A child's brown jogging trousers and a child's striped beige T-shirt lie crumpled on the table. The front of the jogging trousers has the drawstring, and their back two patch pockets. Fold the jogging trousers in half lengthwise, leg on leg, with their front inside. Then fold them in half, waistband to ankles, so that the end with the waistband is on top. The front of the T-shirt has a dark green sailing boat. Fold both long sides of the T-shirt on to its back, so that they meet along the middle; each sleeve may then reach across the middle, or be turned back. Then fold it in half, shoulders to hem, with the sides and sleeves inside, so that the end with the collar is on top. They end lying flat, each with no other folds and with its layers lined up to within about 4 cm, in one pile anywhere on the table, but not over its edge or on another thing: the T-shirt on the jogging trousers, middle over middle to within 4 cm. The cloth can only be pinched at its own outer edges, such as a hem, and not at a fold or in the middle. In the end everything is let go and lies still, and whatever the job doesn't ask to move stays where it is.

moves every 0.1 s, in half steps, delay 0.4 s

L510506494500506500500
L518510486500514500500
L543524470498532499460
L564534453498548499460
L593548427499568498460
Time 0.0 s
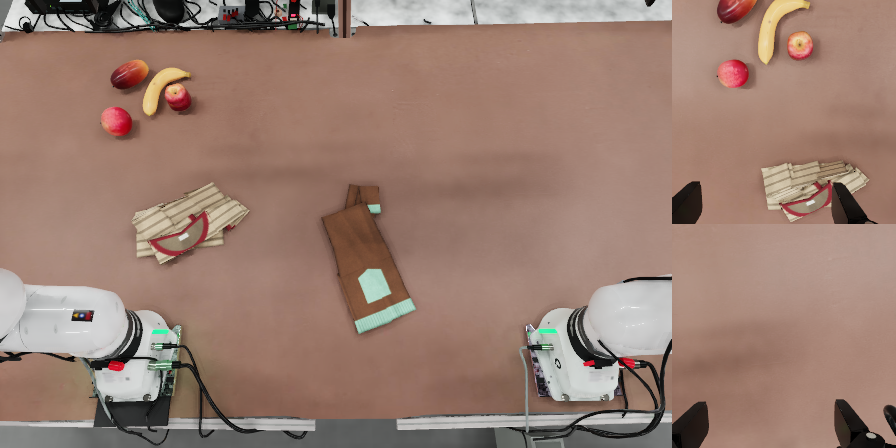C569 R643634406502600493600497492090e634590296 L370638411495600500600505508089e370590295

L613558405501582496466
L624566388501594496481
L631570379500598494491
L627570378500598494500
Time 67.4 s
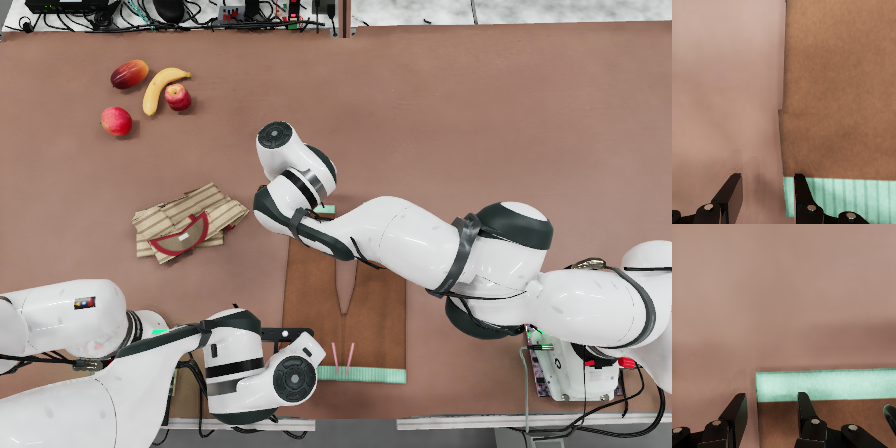C569 R463753360502600500600498495040e555650290 L455754255477597505597523501039e394599241

R502492494 L505498497
R505494497
R506496500 L497498497
R506496500 L497498497
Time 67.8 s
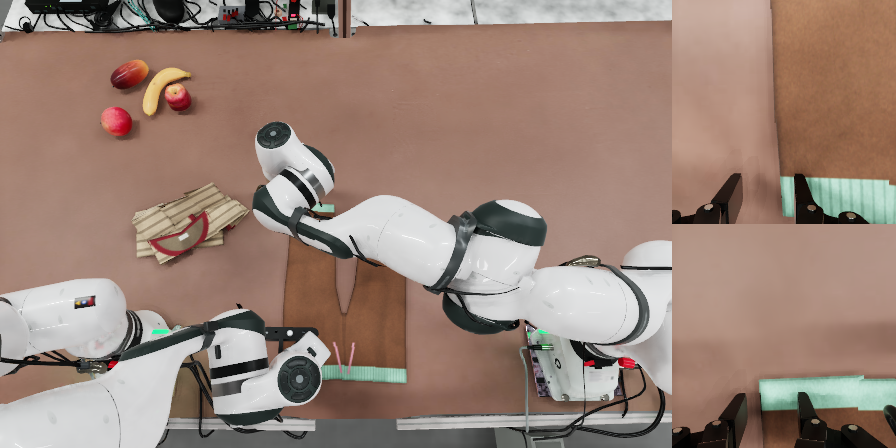C569 R461754361501600500600499497040e554653292 L458754256478597507598522500039e395599239

R506496500
R504496499
R504496499
R504496499
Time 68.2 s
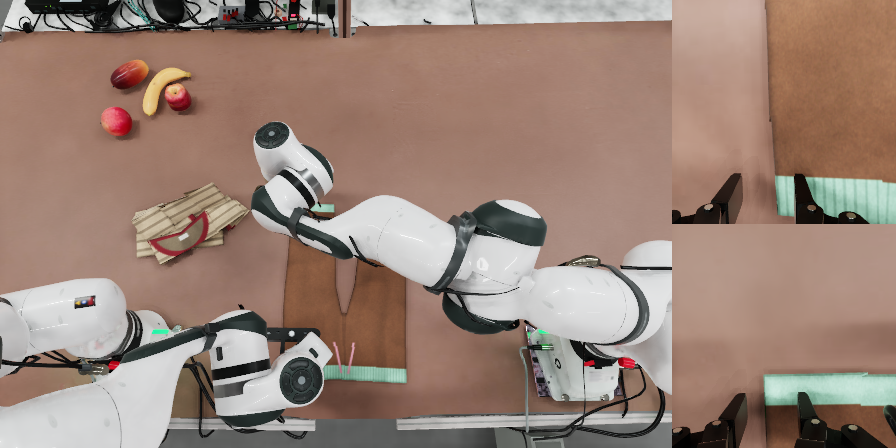C569 R461753360501600499600499497040e554653292 L458754255478597507598522500039e395600239

R504496499
R502498499
R503498497
R503500497
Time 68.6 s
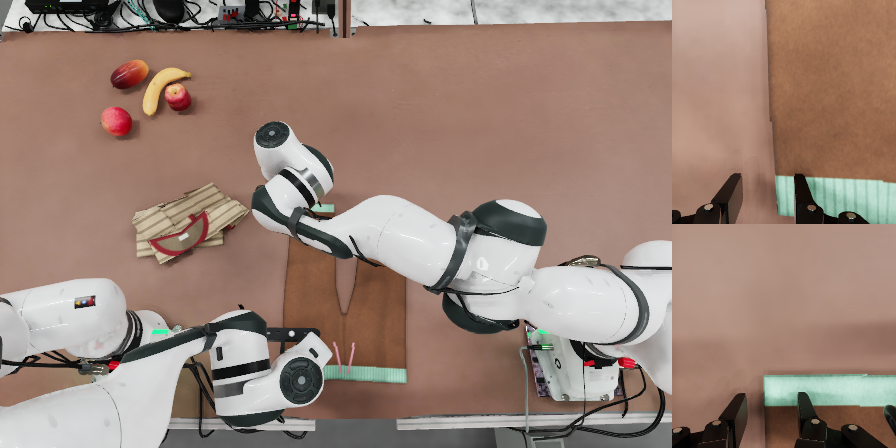C569 R461753360501600500600499497040e554653292 L458754255478597507598522500039e395600239

R503500497
R503500497
hold
R499500496
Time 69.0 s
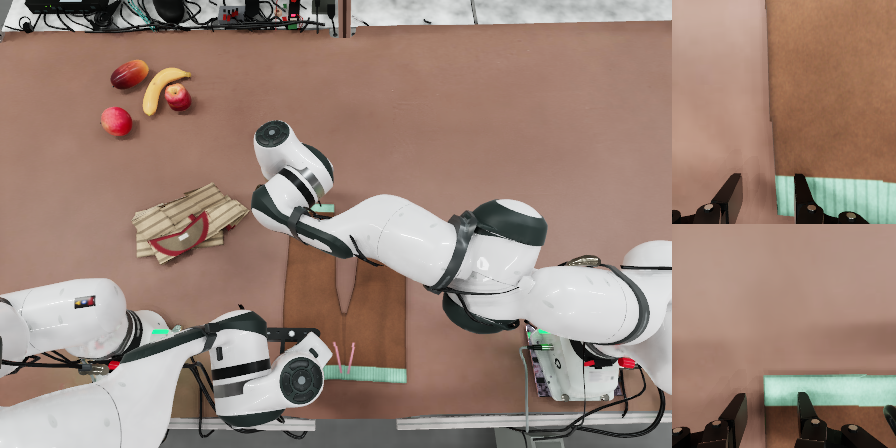C569 R461753361501600499600499497040e554653292 L458754255478597507598522500039e395600239

R499500496
hold
hold
hold
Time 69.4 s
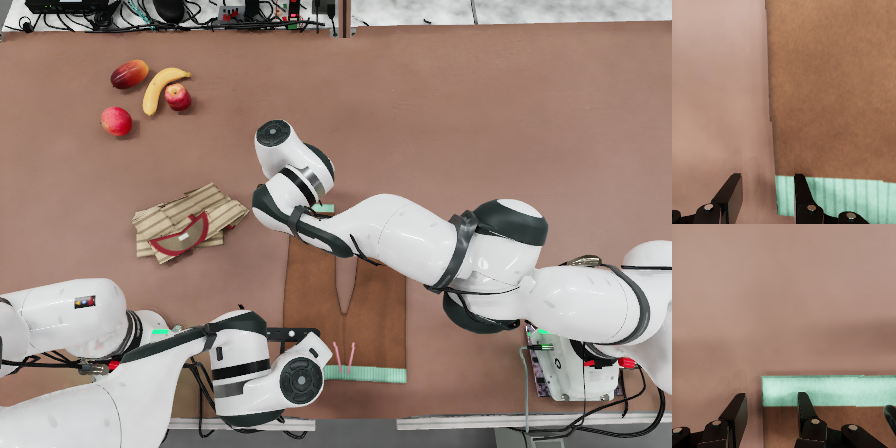C569 R462753361502600499600498496040e554652292 L458754255478597507598522500039e395600239

hold
hold
hold
hold
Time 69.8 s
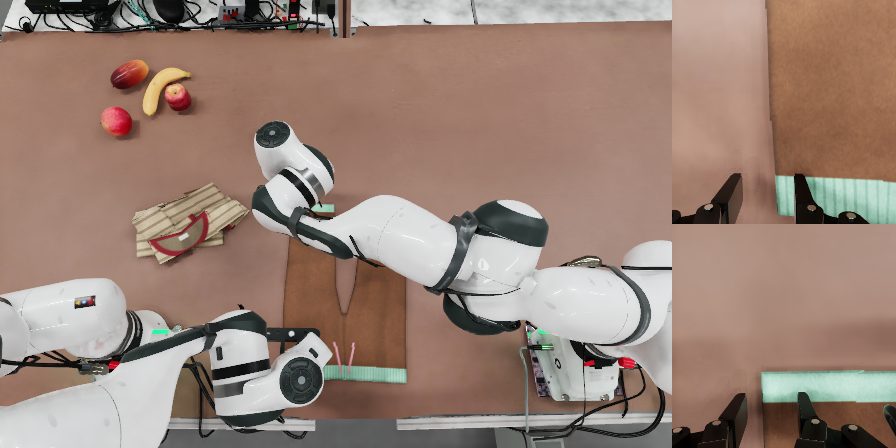C569 R462753360502600499600498497040e554652292 L458754255478597506598522500039e395600239

hold
hold
hold
R498504501 L501502502
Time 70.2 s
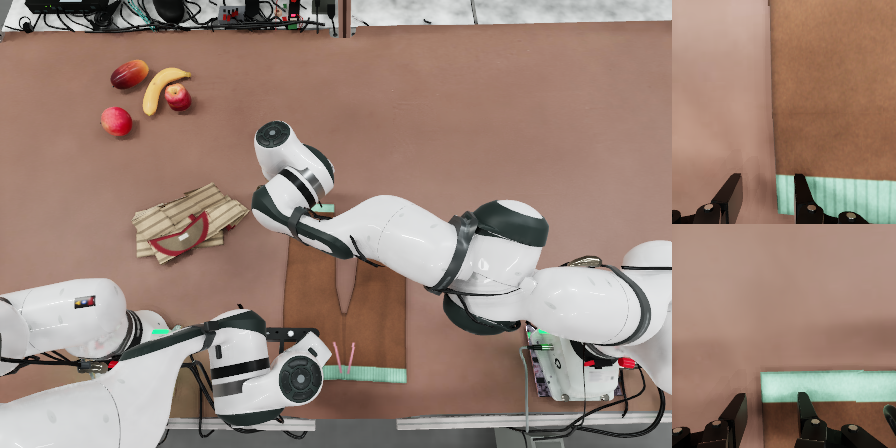C569 R462753360502600499600498496040e554652292 L458754255478597505597522501039e395599240

R498506501 L501504502
R498506501 L501506502
R498508501 L501508502
R498510501 L501510502
R498512501 L501512502
R498514501 L501512502
R498514501 L504514501
R496516501 L505516503
R496516501 L505516503
R494518500 L507518506
R494518500 L509518506
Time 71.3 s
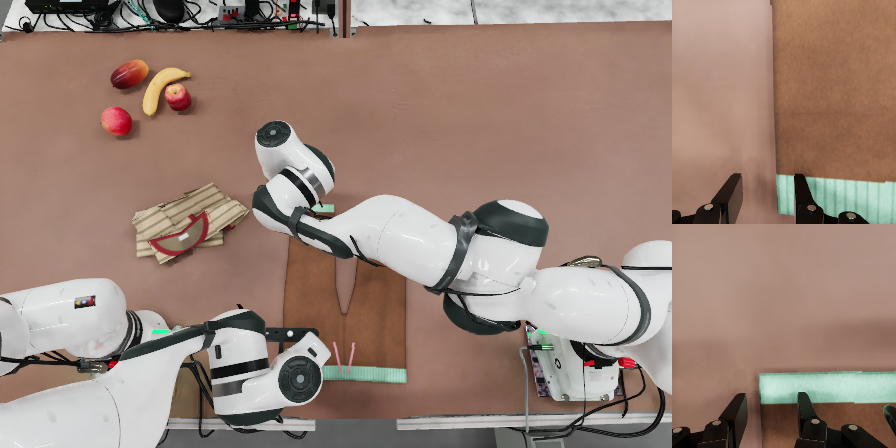C569 R462753360502600499600498496040e554652292 L457754255477597505597523500039e395599240

R493520502 L509520506
R500500500500500500500 L500500500500500500500
hold
hold
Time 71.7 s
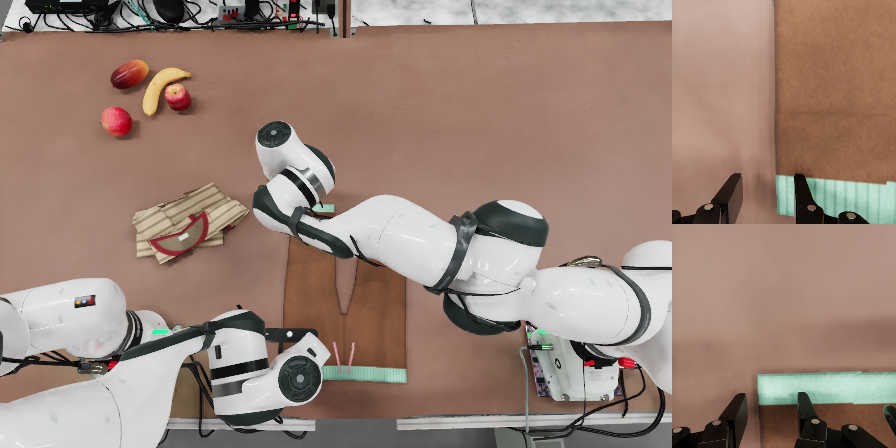C569 R462753360502600499600498496040e554652292 L457754254477597505597523501039e395599240

hold
R494518498
R490534499502498501500 L499500502504504499500
R492534500
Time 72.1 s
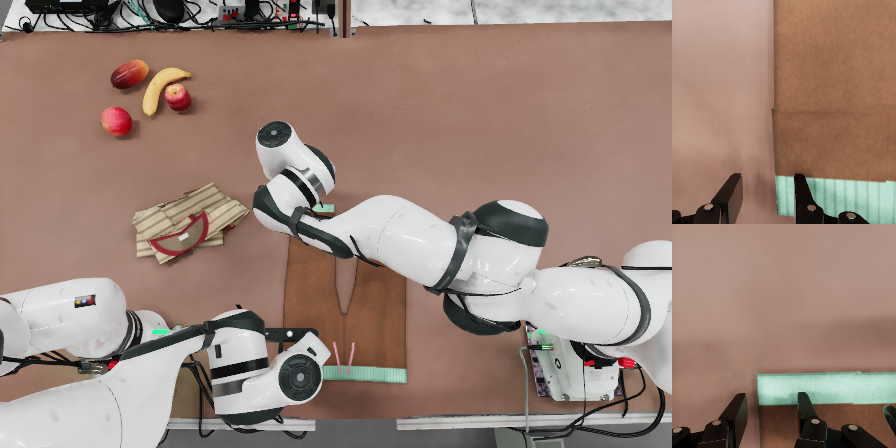C569 R462753360502600499600498495040e554652291 L457754254477597504597523501039e395599240

R491532502
R491526504
R491520504 L500502506
R491520504502498501460 L502502507502500499460
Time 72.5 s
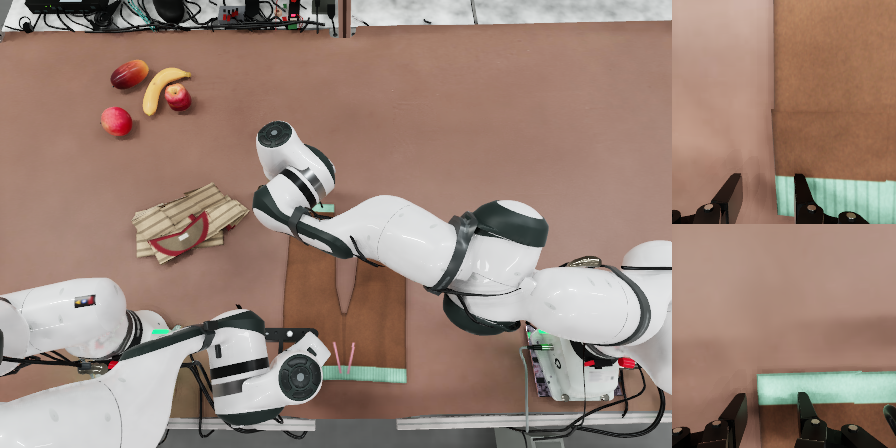C569 R462755360502600498600498495040e554652291 L457754254477597504597523500039e395599240

R491520504502498501460 L503502505502500499460
R491520504502498501462 L503502505502500499461
R495524505502498501479 L503502503502500499475
R495524505500498500486 L503500503502498499488
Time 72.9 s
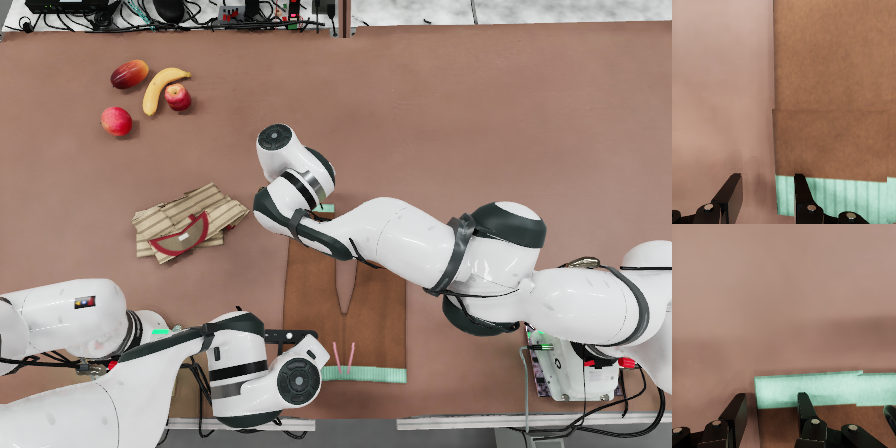C569 R462755360502600499600498495038e554653291 L457754254477597505597523499039e395599240

R495522505500498500486 L502500501500498500488
R495522505500498500486 L502500501500500500488
R495522503
R495522503
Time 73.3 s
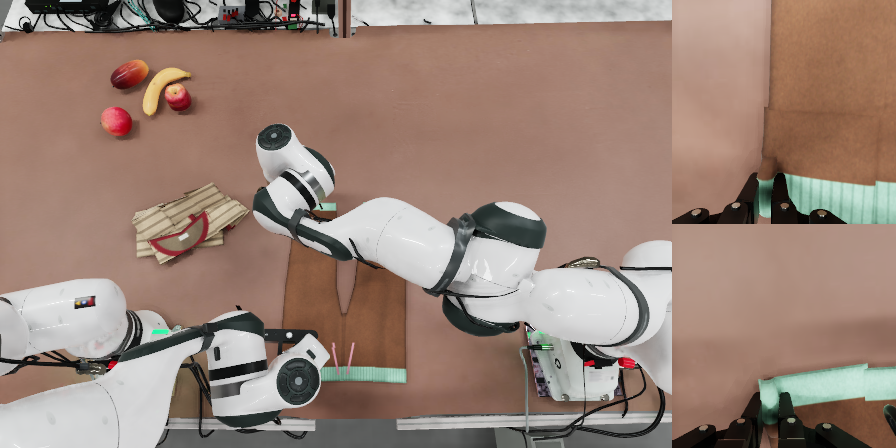C569 R462755360501600499600499495014e554653291 L457754254478597506597522499012e395599240

R495522503
R495522503
R495522503
R495522503
R495522503
R495522503
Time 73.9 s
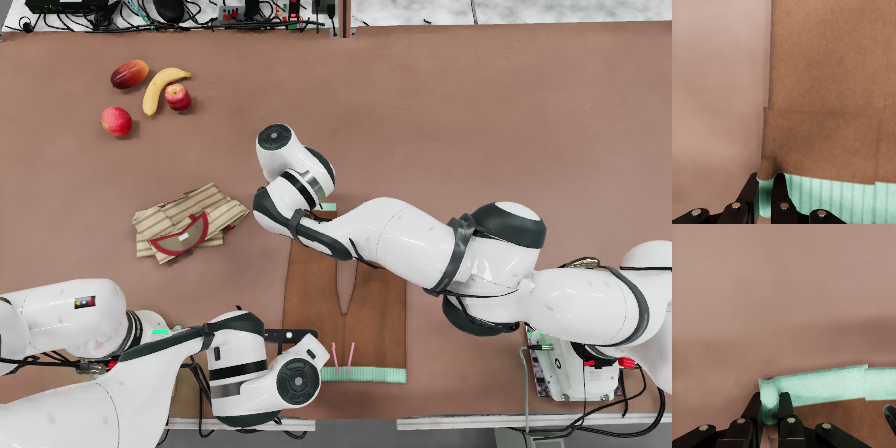C569 R462755360501600499600499495014e554653291 L457754254478597506597522500012e395599240

R495522503
R495522503
R495522503
R495522503
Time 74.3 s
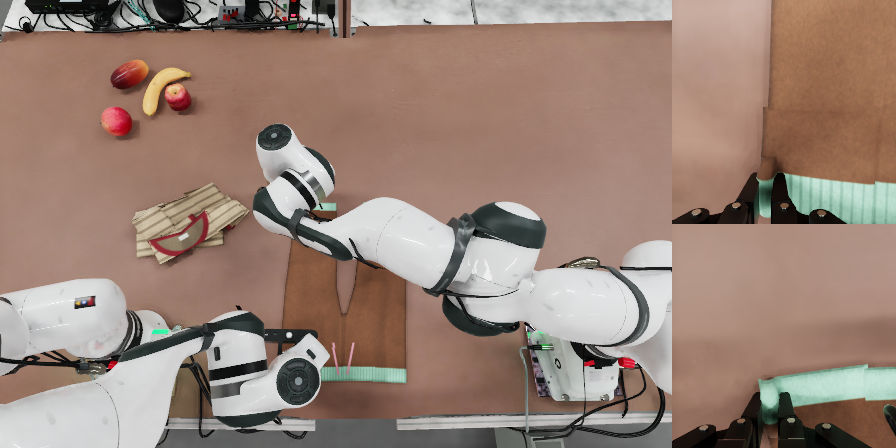C569 R462755360501600499600499495014e554653291 L457754254478597506597522500012e394599240

R497508503501498504490 L504490499
R499494504502498509490 L508480500
R505464503501498519490 L515456500495500503490
R516434502502496525490 L518434494493498504490
R536398497500496533490 L522406485490496514490
R553370487498496539488 L527388476488494524490
R571358481497496545488 L534376472489492534490
R584360472496496547488 L542372474493494544490
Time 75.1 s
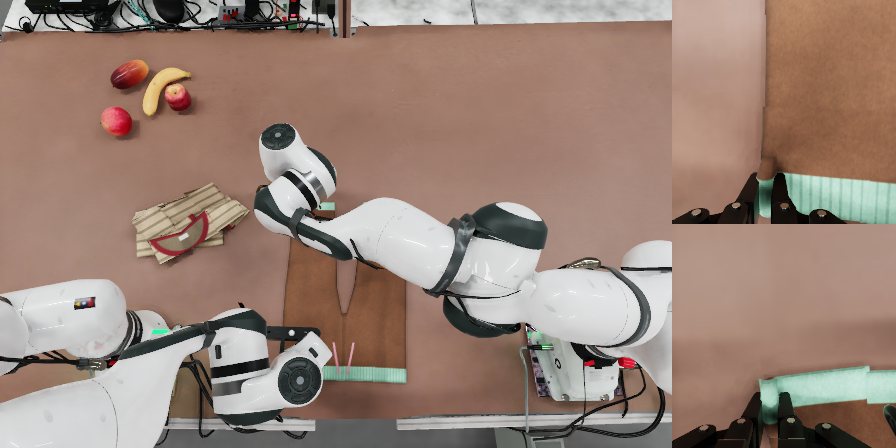C569 R460753362494600501600506495012e555648289 L460751257478597508598522498012e394598241

R601368468494494548490 L558370482498494549490
R612376465494494548490 L575372491503496552490
R625390464494492546490 L596388498509500554490
R634402462497492545490 L608406499511504554490
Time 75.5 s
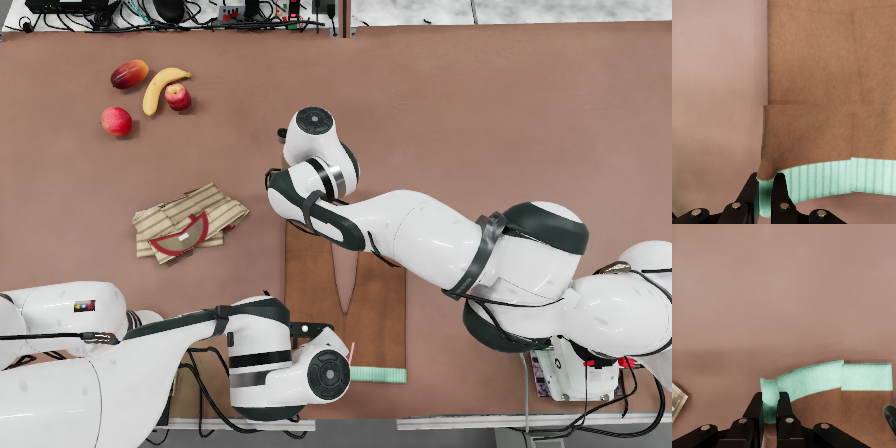C569 R463735365472596504596528495012e562631283 L463735254465594502594535498012e395597245

R637436459496490538490 L621442496510506550490
R636466455497490534490 L629470490506506547490
R636506455497490526490 L638504486502504533490
R637534457499490518490 L646524486499504520490
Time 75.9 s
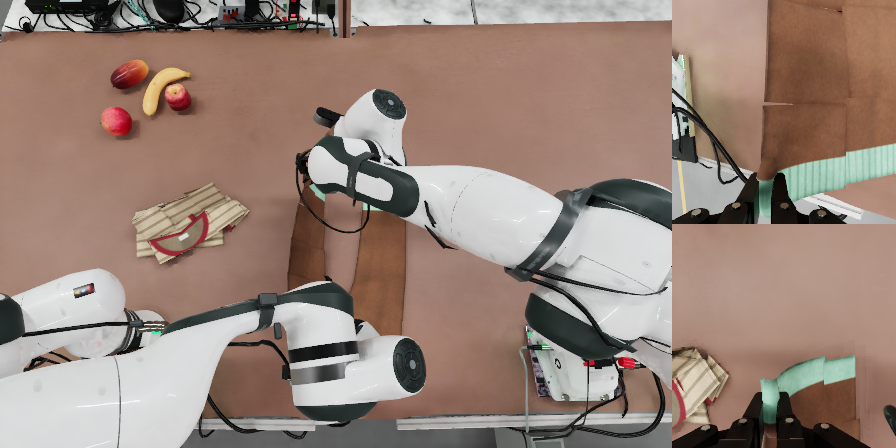C569 R478718367449586505586551494012e577611282 L474713253444583500583556500012e408605244

R632554462500490508490 L648546489496506499490e626670549
R627564465499490502490 L646556488497504481490
R610562467498490499490 L632562487497504472490
R593558468498490499490 L620562484498502467490
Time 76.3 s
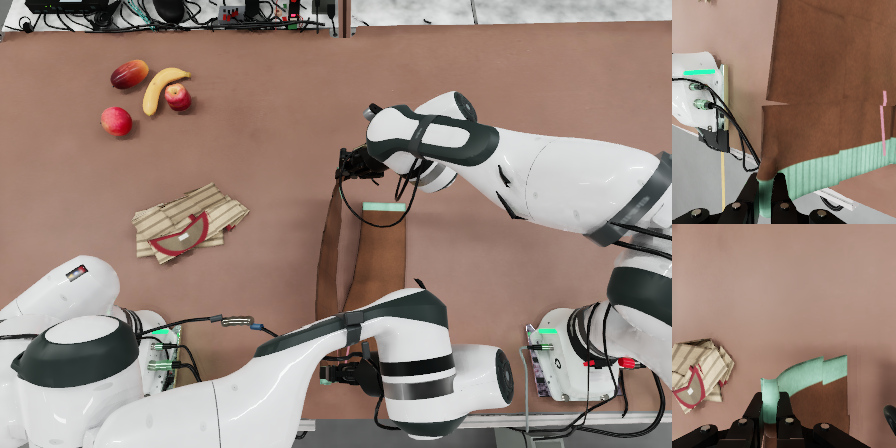C569 R499718365437578504578563494012e592599285 L491710253430572503572570502012e429625242

R578552469498490499490 L609570485496500466490
R569550473498490501490 L601578487496498466490
R554546475499490504490 L583582491495498472490
R545546477499490504490 L572584492496496476490
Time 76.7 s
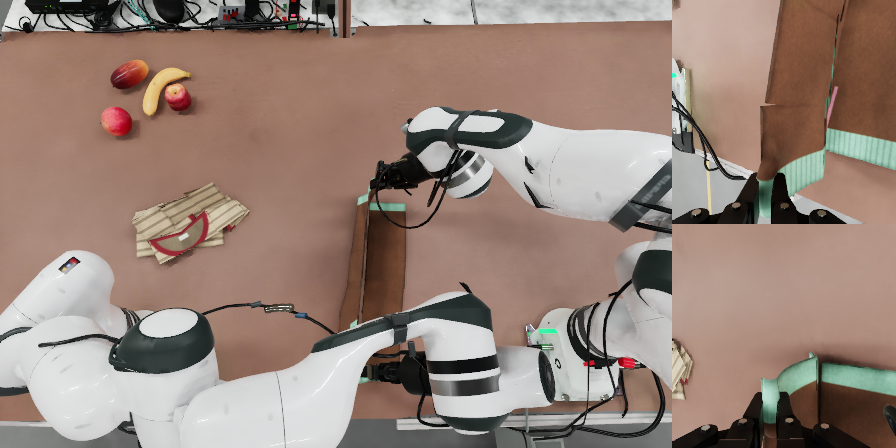C569 R519729364440580504580560494012e596597287 L510721254438578504579562500012e441642247

R532538481501490504490 L554568491494496482490
R521534485499490502490 L543552493493496486490
R507524487499490502490 L530526489492496492490
R499518489501490502490 L521508489491496494490
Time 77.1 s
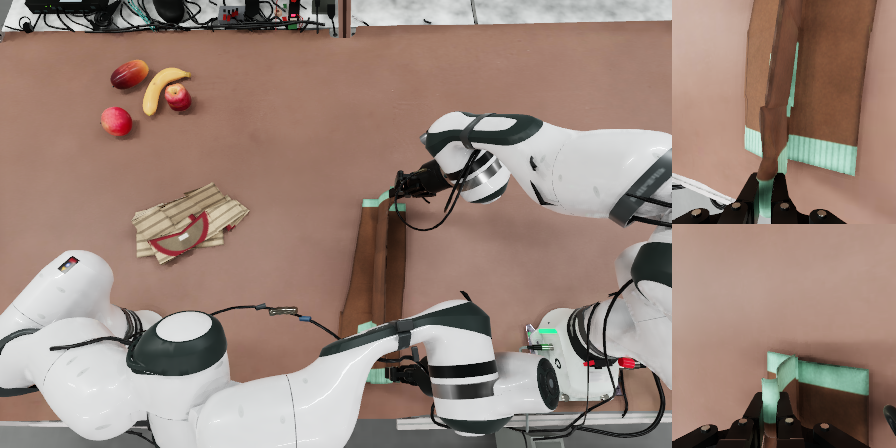C569 R530736362440580504580560494012e597597288 L522734253451587506587549499012e443647247

R494512490501490502490 L518496486491496496490
R492510490501490504490 L518492486491496496490
R492508490501490504490 L518492486491496496490
R492508490501492504490 L516492486491496496490
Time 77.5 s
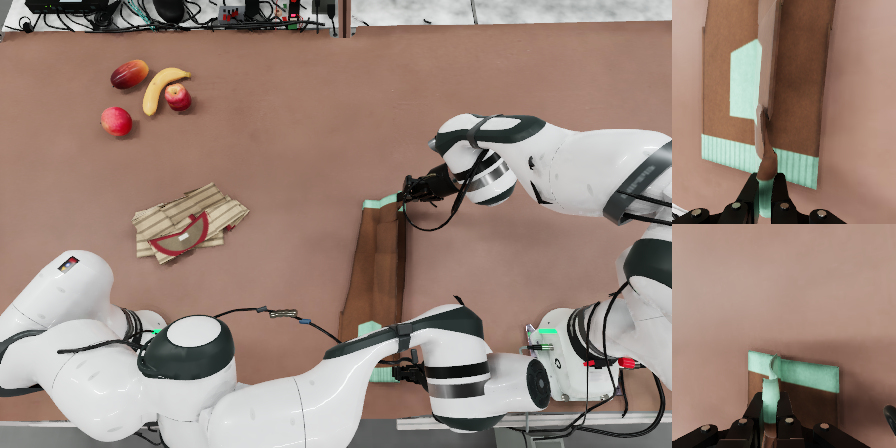C569 R533739361441580503580559494012e596598288 L526742254454589506589546500012e444651247

R496508493499494502490 L515492489495498497490
R498506493 L510494494
R497504495 L505496495
R497502497
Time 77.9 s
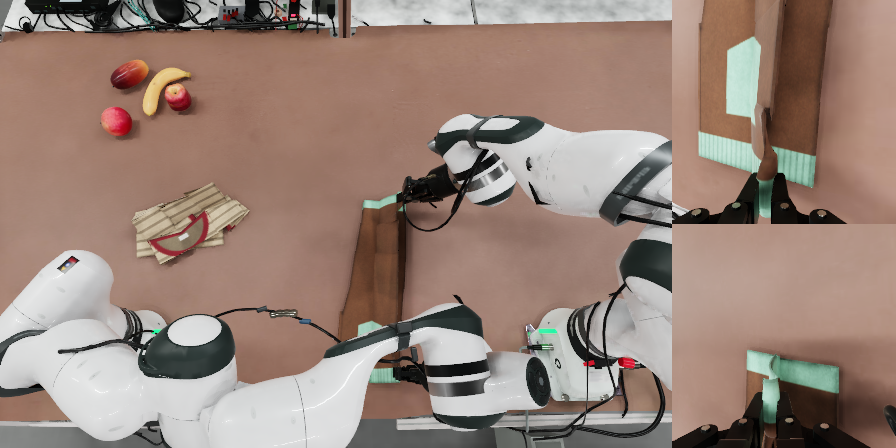C569 R533740360440580503580560496012e595598288 L527742253455589504589545500012e444651247

R497500497
L496502501
L496502501
R499498502 L496502501
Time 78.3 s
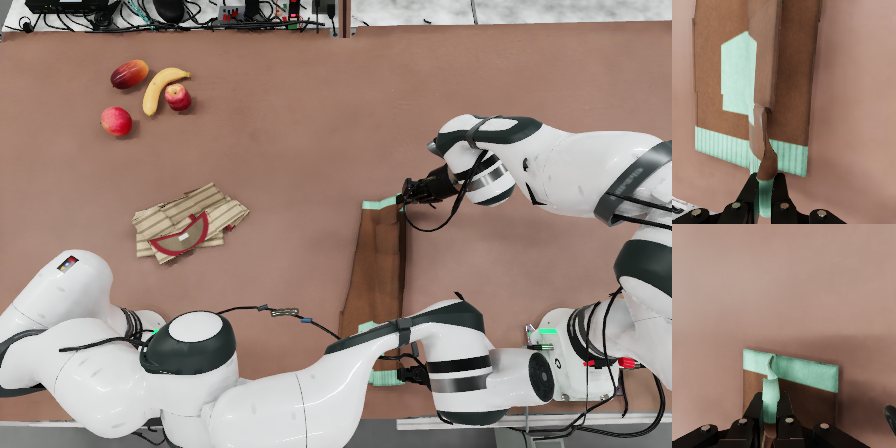C569 R533740360439579501579561497012e594598288 L528740252456590502590544499012e444651248

R499498502
R499498502
R498496501
hold
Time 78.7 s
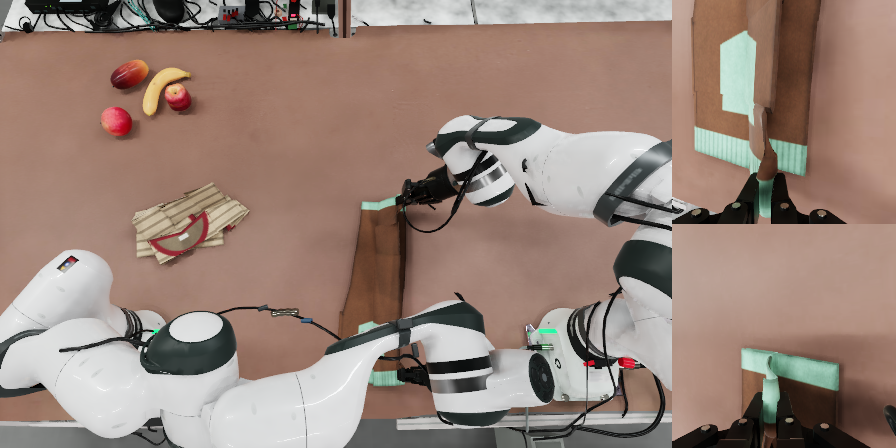C569 R533741359439579501579561497012e594599288 L528741252456590502590544499012e445651248

hold
hold
hold
hold
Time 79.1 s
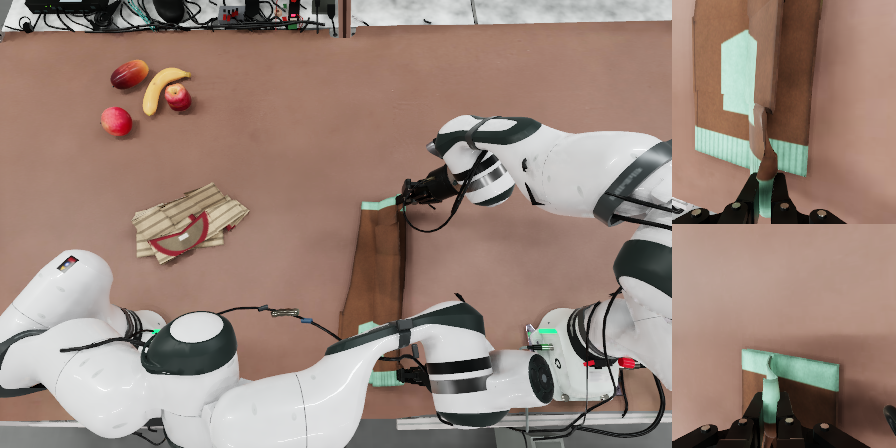C569 R533740360439579501579561497012e594599289 L528741252456590503590544499012e445651248

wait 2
R502500499500500500522 L500500500500500500522
R502500499500500500522 L500500500500500500522
R502500499500500500522 L500500500500500500522
R502500499500500500511 L500500500500500500514
hold
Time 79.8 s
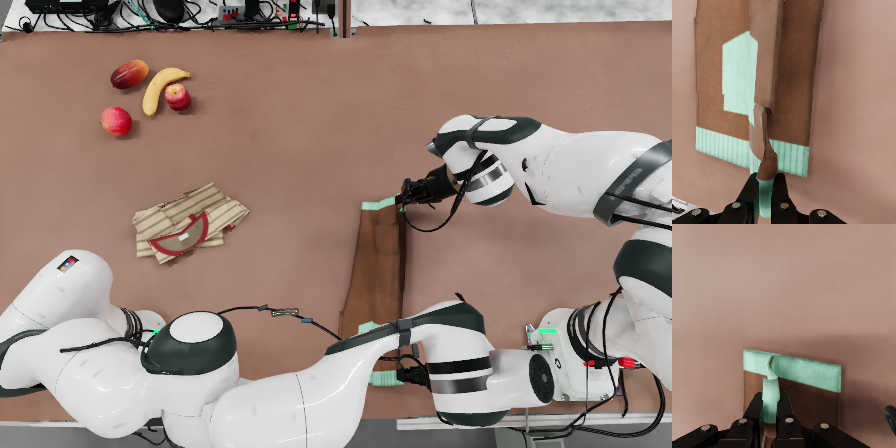C569 R532740360439579501579561497012e594599289 L528741252456590503590544500012e445651248

hold
hold
hold
hold
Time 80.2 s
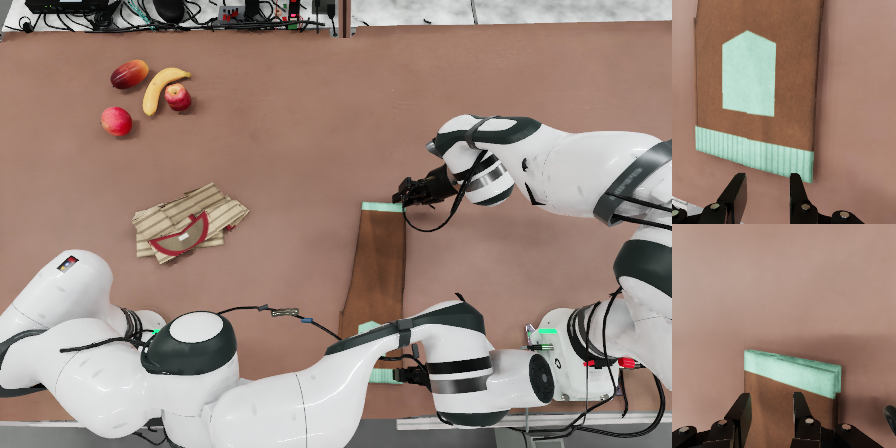C569 R532740360439579501579561497034e594599289 L528741252456590503590544500033e445651248

hold
hold
hold
hold
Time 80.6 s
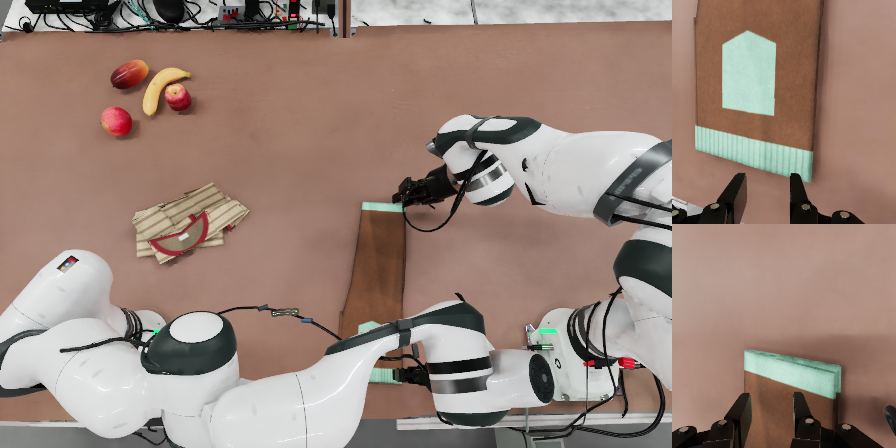C569 R532740360439579501579561497034e594599289 L528741252456590503590544500034e445651248

hold
R506492500 L504492499499500498500
R512484501 L511486497
R524466504501498498500 L525468492500498492500
R534446505502496501500 L537452487499498487500
R537424501505490497506 L537434485503490482506
R535410493507484496506 L531422483503482480506
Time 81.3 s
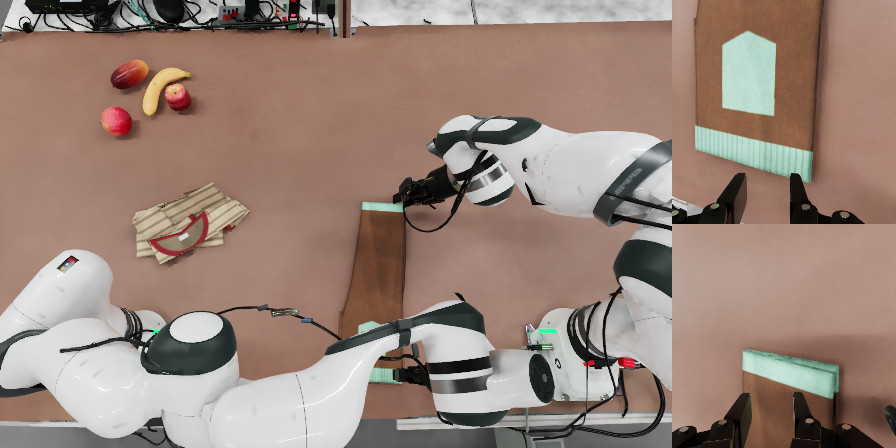C569 R533741360440580502580560497034e595598289 L528740253456590503590544500034e445651248

R514418456511472490505 L496426499505470481506
R493434422513464489500 L463438513507464481500
R483458423510472494500 L406462544508454484500
R483476440504484501500 L358484569507450487500
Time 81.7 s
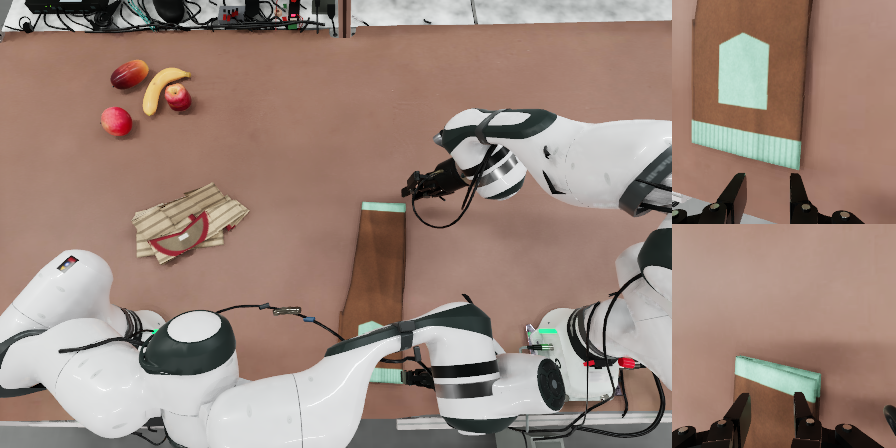C569 R541734364445584502584555504040e605594290 L533734251462592504592538503039e443648247

R489490464499494502500 L326500583506446491500
R496498484 L306510586506448493500e361366431
R483504440507482487500 L296518585505448495500e363380446
R471508387514464477500 L294522585506448493500
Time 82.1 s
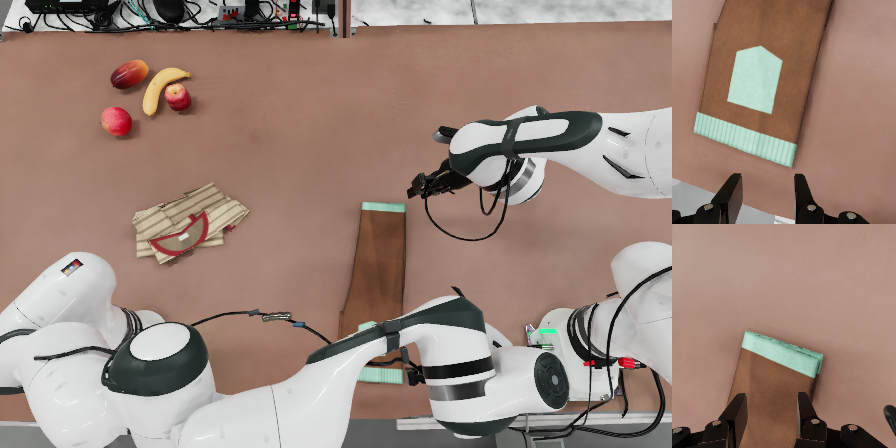C569 R540726356449586500584550520040e622590293 L532725257471595506593527523040e436637241

R457508338520452470500 L304526579506450493500
R451508314523446469500 L309530576506450493500
R458508320524446471500 L309532574506450493500
R469508335522448473500 L310534579506450493500
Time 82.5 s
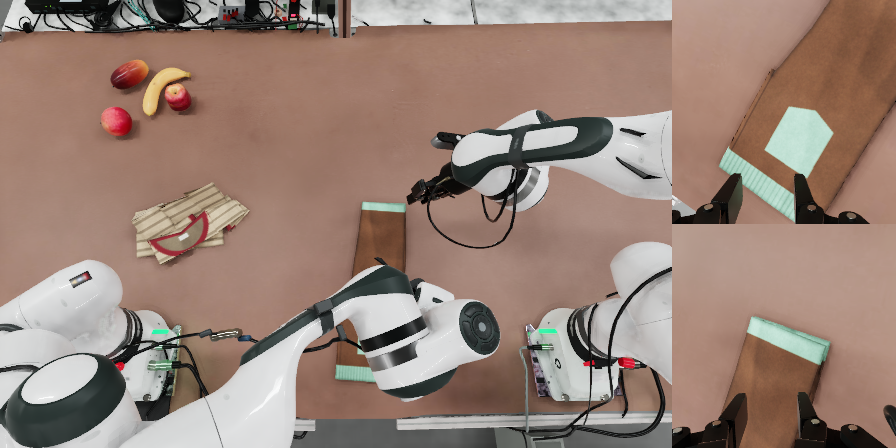C569 R540727350454589498585545529040e626590292 L510722274474596505584521550040e420622231

R472510344521448474500 L308536580504450493500
R472510344517446473500 L305540582502450492500
R471514340515444473500 L310542579500450492500
R468514339511442474500 L314544578500452494500
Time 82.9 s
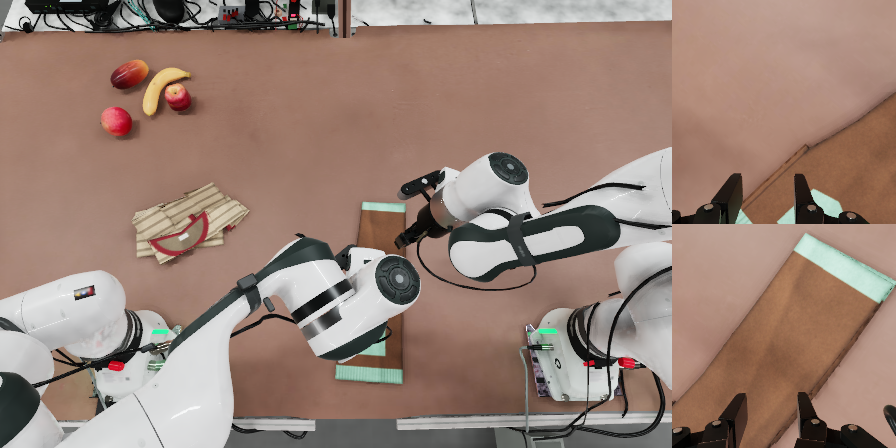C569 R531729321470595498577525558040e627589288 L487721289478597504569513572040e407614227

R458516342510442478500e439506480 L313544582502452494500
R451520345507442479500e423510472 L312542586503450495500
R448524342510440478500 L312540588505450495500
R445528339512438476500 L312536588507452498500
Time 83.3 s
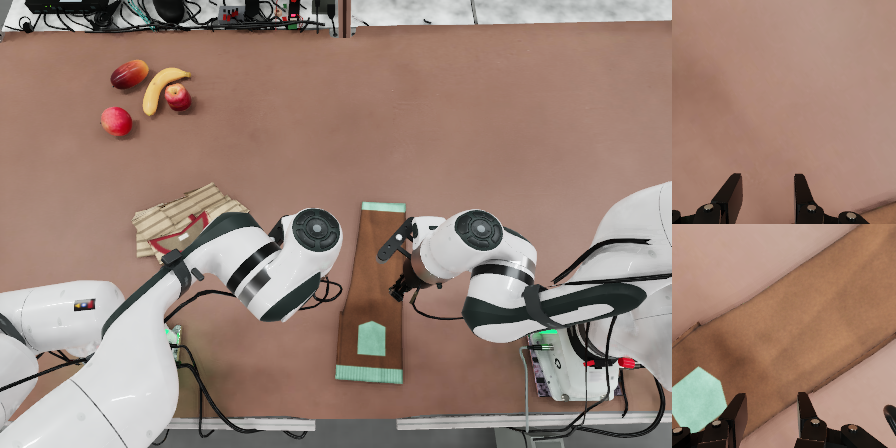C569 R527729295482598499558512581040e625588283 L465720303484599500547508588040e397609225

R446528352512440478500 L309534591509452498500
R447530362511444480500 L307534592508452500500
R455528393506456483500 L311534589508456500500
R463526418504466485500e436526421 L320534581506460502500
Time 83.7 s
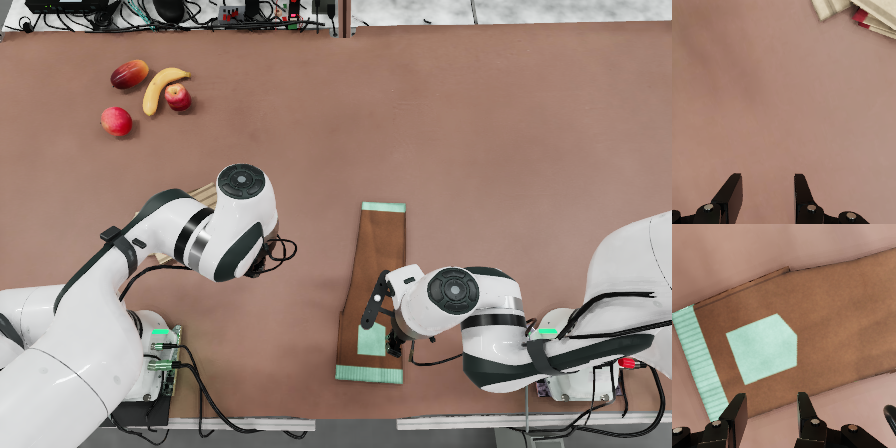C569 R522730269490599498532506595040e618589279 L445721317492600495522507597040e393607226

R473520452501480488500e456520437 L349534558503470503500
R482514475500488492500e472514449 L375534536500478506500
R485508486502494494500 L411534510500490508500
R490506491 L434536491499498510500
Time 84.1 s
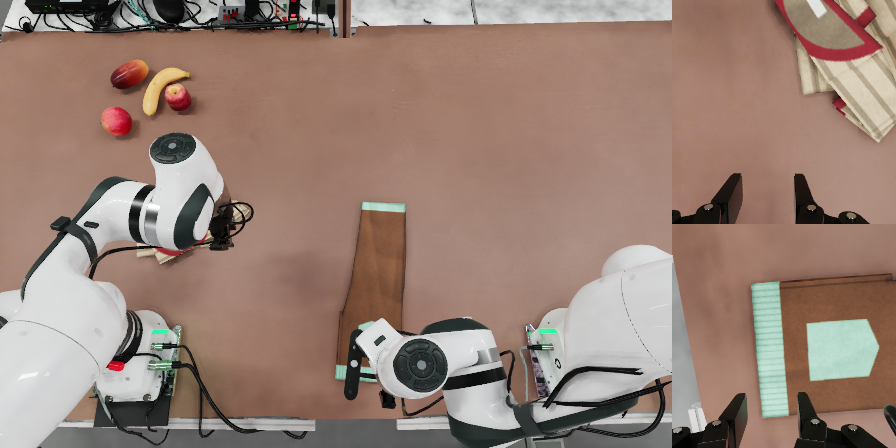C569 R517732251497600501508499600040e610591271 L424721332498600497496503600040e396607228

R491506494 L447536482499502510500
R493506496 L452538479499504510500
R493506494 L452538477499504510500
R493506494 L450538477497504510500
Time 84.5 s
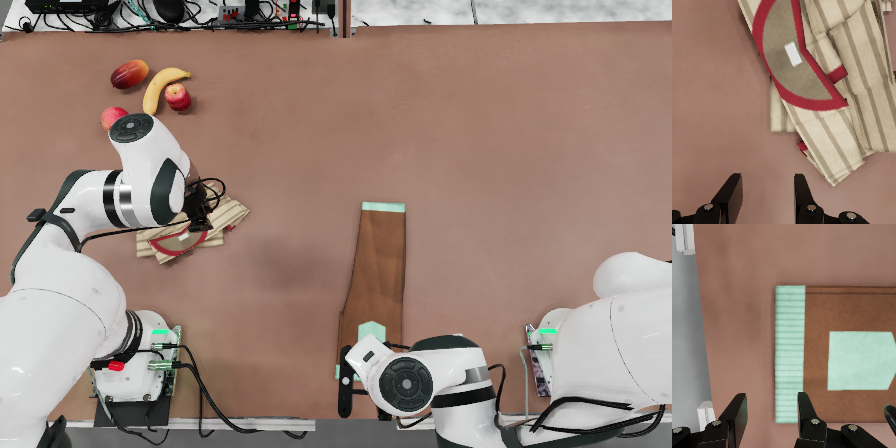C569 R516733249498600502503498600040e607592266 L415721340501600498484502599040e400607231

R493506496 L454534478497504510500
R497506497 L467524483498504508500
L482514491
L495504497
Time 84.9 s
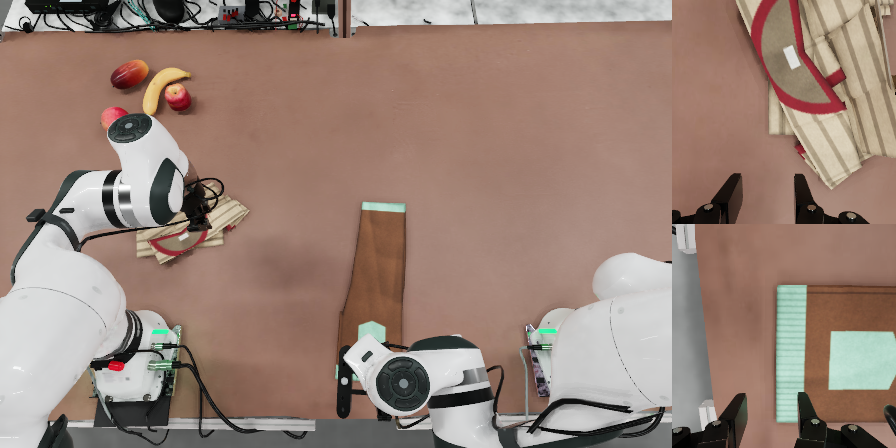C569 R515733248500600501503499600040e606593265 L413722339500600498484502599040e400607231

hold
R502496501 L503496503
R502496501 L503496503
R502496499 L504496501
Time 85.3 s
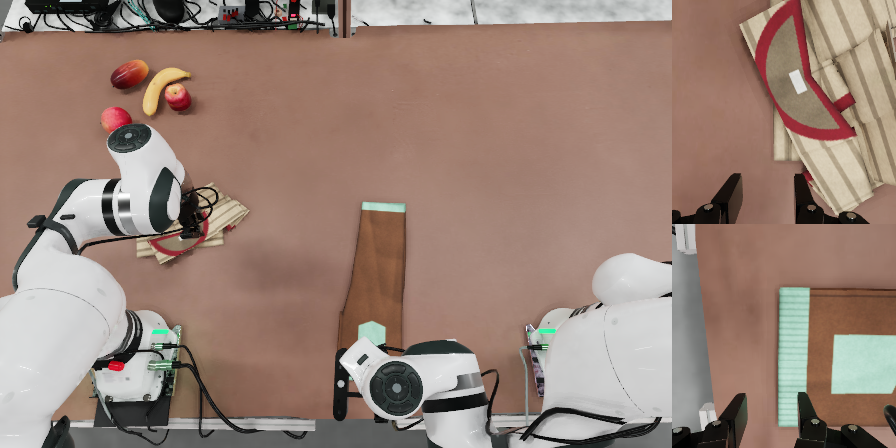C569 R514734248501600502503498600040e605593264 L408726337496600497486503599040e401607231

R502496499 L504496501
R502496499 L504496501
R502496499 L504498499
R502496499 L504498499
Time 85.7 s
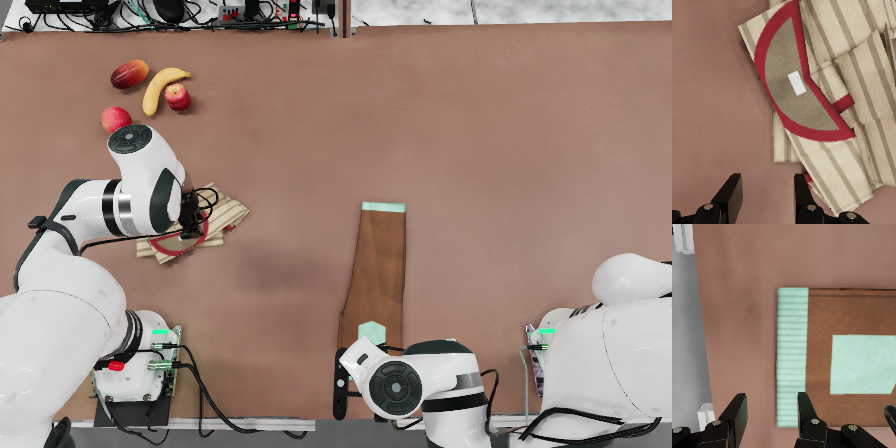C569 R514734248501600502503498600040e605594264 L408726337496600497486502599040e401607230

R502496499
R502496499
R502496499
R502496499
R502498499
R504500501
R504500501
R504502501
R504502501
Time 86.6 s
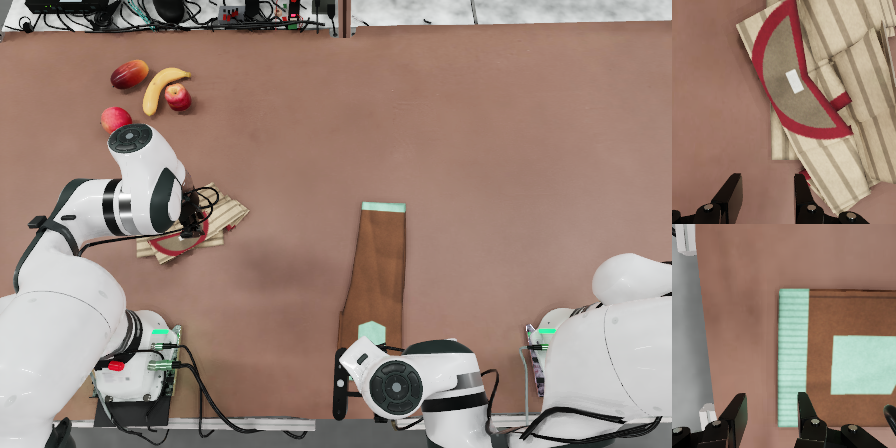C569 R514734248500600502503498600040e605593264 L408725337496600498486502599040e401608230

R504502501
hold
hold
hold
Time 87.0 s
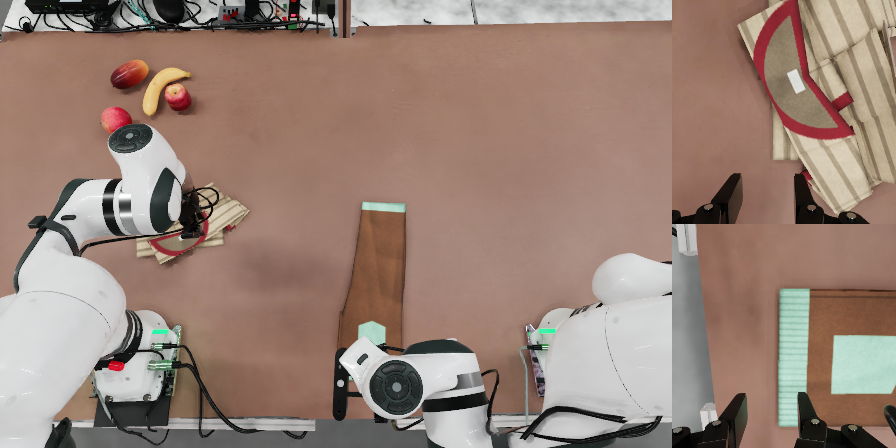C569 R514734248500600502503498600040e605593264 L409725337496600497486502599040e401608230

hold
hold
R498506501
R497512503
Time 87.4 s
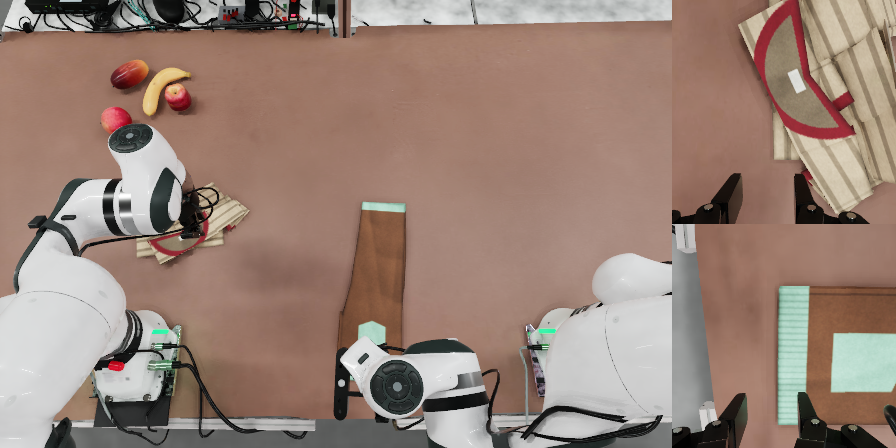C569 R515734248501600502503498600040e605593264 L409725337496600497486503599040e401608230

R497532505500502500500
R492550508
R486566513502504501500
R481580518
R478586519506504502500
R477586519506504502500e441546427
R478574515506502502500e448544431
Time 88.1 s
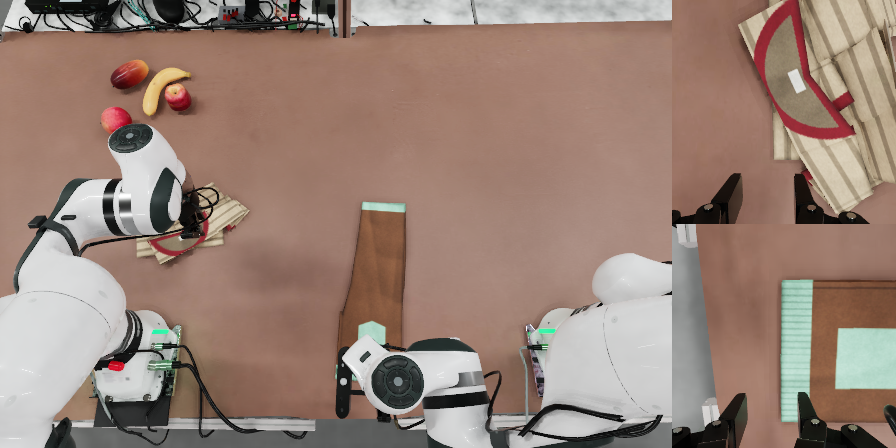C569 R516736248502600498504501600040e604594263 L409725337496600497486503599040e401608230

R476560512508500502500
R473546509509500504500
R472538505507500504500
R474534504507500504500
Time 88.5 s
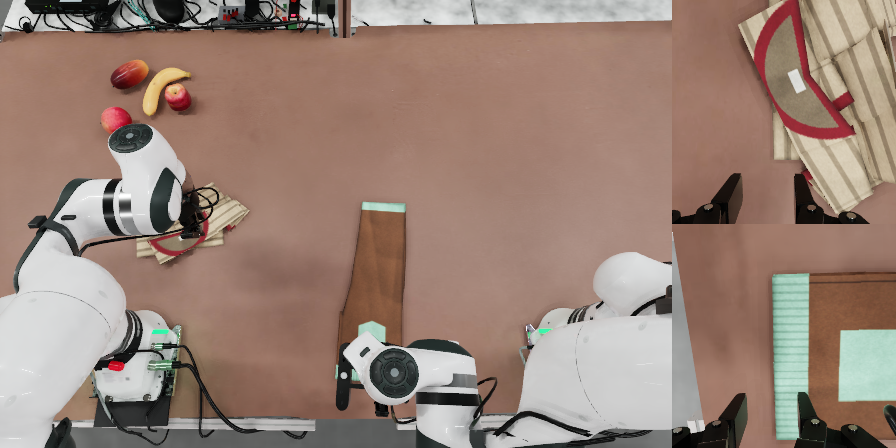C569 R517746249502600497506503600040e599597258 L409725337496600497486503599040e401608230

R477536502507500504500
R477534502507500504500e477530455
R477532502505500503500e479530453
R476526504508498502500
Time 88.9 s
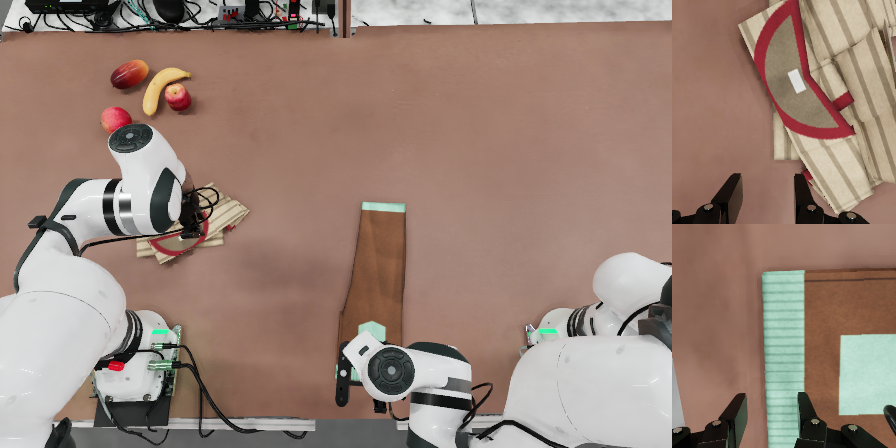C569 R516750250502600498507502600040e596600254 L409725337496600497486503599040e401608230

R475522508508498502500
R477518509508498502500
R480516507508500502500
R481514508508500502460
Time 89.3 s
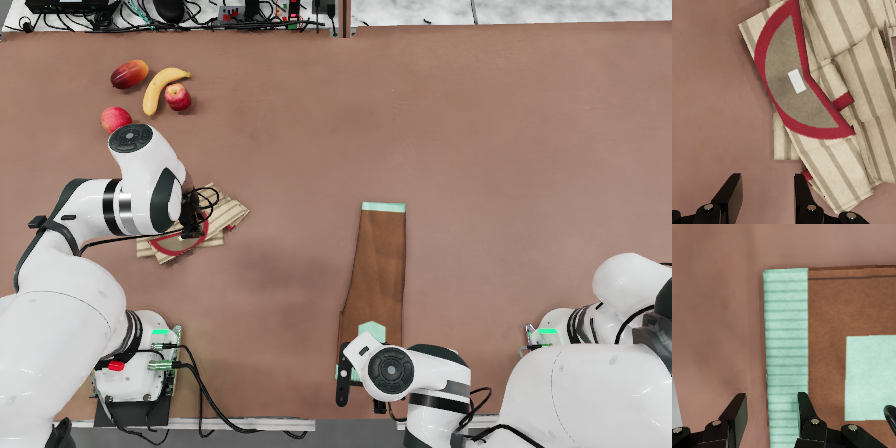C569 R516752249502600497507503600040e595601252 L409725337496600497486503599040e401608230

R488512505506500502460
R493508502504500501462
R499506502502500501479
R507508504501502498488
